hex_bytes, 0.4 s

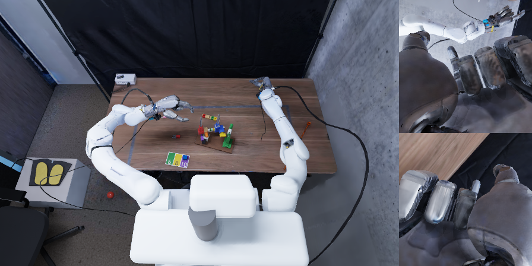R 313 1117 981, -60 58 55, -80 -39 -46, 32, tips -53 -144 239, -49 -184 239, -25 -147 137, -3 -149 133, 15 -155 126. L -73 946 618, 79 55 -28, 53 -38 76, 34, tips -73 145 228, -73 188 228, -35 153 129, -16 156 127, 5 164 120. Camera 1321, -2 88 48, 100 2 0

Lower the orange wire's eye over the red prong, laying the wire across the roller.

77B68C6499F8708835A368008008008008008008008008008008008008008008008986D06D16F56D66599AF800800800800800800800800800800800800800800800
